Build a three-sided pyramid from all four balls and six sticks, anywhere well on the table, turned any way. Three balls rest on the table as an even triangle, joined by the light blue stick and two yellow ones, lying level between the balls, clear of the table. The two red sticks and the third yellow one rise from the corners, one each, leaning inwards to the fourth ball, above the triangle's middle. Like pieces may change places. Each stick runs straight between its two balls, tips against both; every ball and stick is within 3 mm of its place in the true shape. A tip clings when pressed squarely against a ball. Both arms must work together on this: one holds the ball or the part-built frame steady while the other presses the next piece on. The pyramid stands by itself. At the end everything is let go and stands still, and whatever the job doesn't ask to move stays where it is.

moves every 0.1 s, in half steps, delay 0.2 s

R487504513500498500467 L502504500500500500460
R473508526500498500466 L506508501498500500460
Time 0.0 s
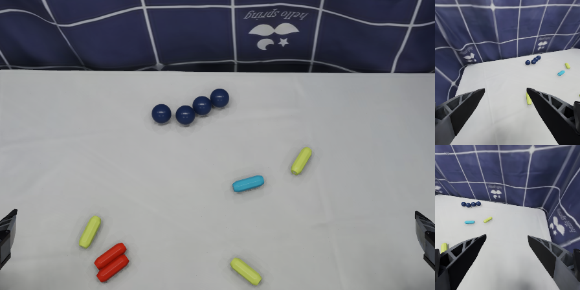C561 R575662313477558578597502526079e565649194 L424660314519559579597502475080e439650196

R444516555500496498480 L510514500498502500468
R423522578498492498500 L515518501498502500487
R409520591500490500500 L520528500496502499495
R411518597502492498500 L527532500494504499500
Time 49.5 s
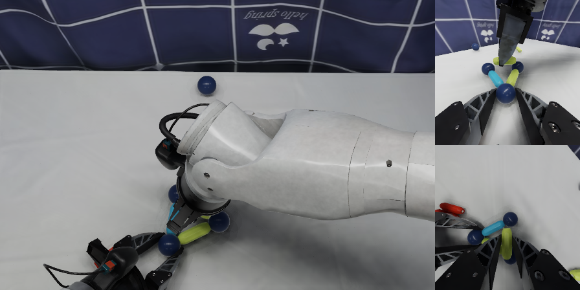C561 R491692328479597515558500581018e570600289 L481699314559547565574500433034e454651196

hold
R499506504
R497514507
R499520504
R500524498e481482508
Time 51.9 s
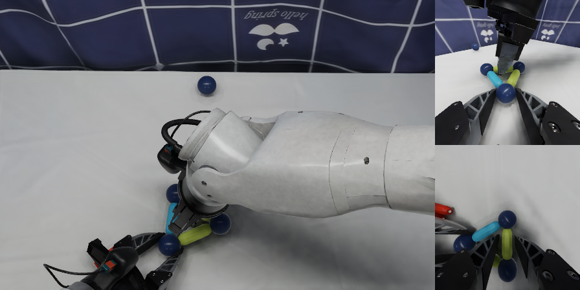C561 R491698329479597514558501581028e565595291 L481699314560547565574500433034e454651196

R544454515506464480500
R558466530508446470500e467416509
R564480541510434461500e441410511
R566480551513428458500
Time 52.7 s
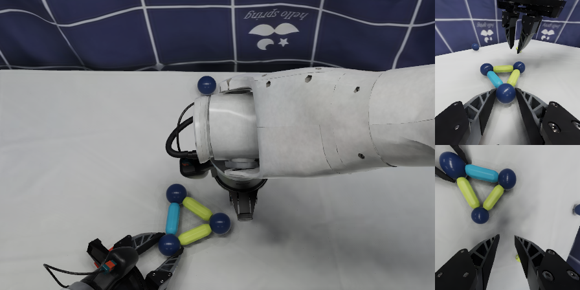C561 R514690337510598518480484597028e553573292 L481699314559547565574500433034e454651196

R562486540509426457500
R561488534508430459500e478480493
R559488534508434461500e487484495
R541508520503460477500
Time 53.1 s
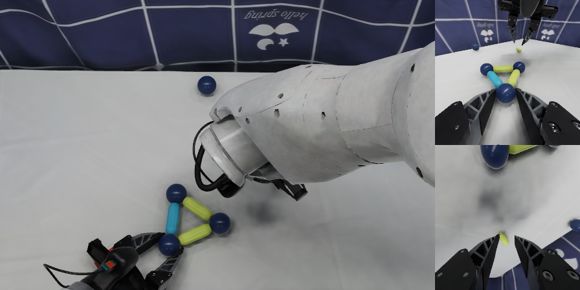C561 R528688347525590535430492571028e545567291 L481699314559547565574500433034e454651196

R521522512502484489500
R505520505501494496500
R502510498
R500502500
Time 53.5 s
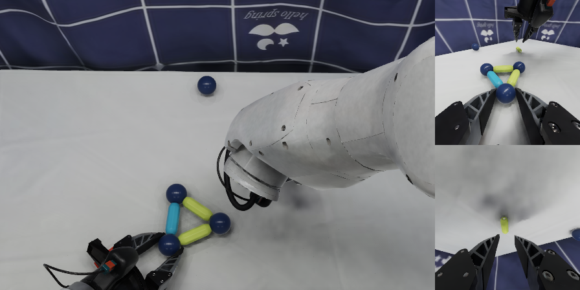C561 R534690350528587541417500556028e543567291 L481699314559547565574500433034e454651196

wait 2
R505516503
R507530505500496500500
R509542504498494500500
R511546504
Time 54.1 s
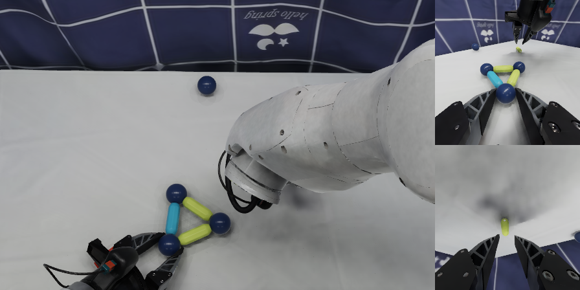C561 R534693351527586542416500555028e543570292 L481699314559547565574500433034e454651196

R509540504
R507534503
R502520502
R500510498
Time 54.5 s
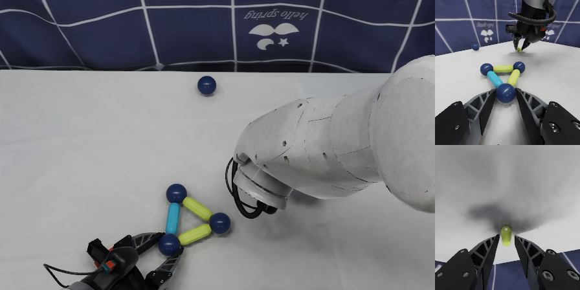C561 R536700352527587542416500554028e543576293 L481699314559547565574500433034e454651196

R498502498500498500479
R500500500500498500479
R502500500500500500489
R502500500500500500491
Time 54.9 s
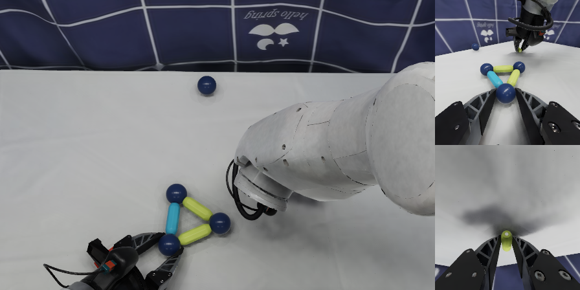C561 R536701352526587542415500553018e543577293 L481699314559547565574500433034e454651196

R500500500500500500491
R500500500500500500491
R502482500
R502466500
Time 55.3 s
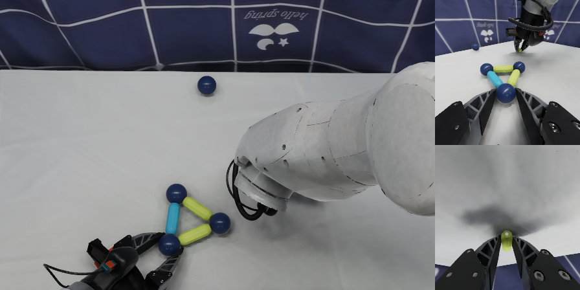C561 R536701352526587542415500553018e543576293 L481699314559547565574500433034e454651196

R486450493493512514490
R470444484486522528490
R458450478480534541490e580468493
R450464470474542551490e597490493
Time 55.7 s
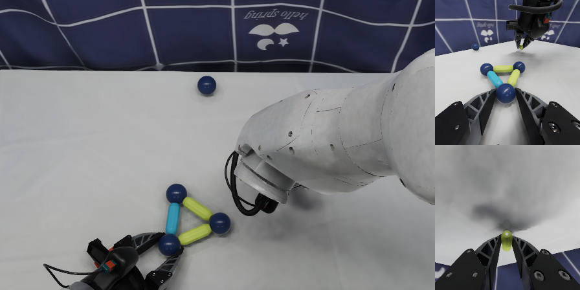C561 R532694348521592534420496559018e548571292 L481699314559547565574500433034e454651196

R450472466470546558490
R454474467470546558490
R453476465469546556490
R453480461469546556490
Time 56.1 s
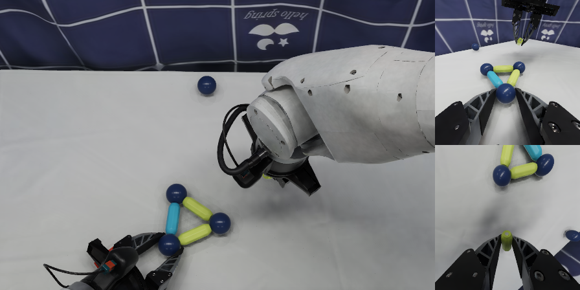C561 R520687340489599511446485583018e564570290 L481699314559547565574500433034e454651196

R451480462469546556490
R452482459467546556490
R452480459467546556490e581566468
R452482457467546554490e578574463
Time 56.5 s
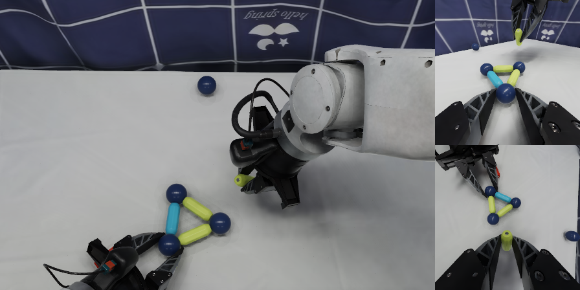C561 R507682332451587499481491598018e579577286 L481699314559547565574500433034e454651196

R465502461471538545490
R474518467477528536490
R488530482487516517490
R498540490495504503490
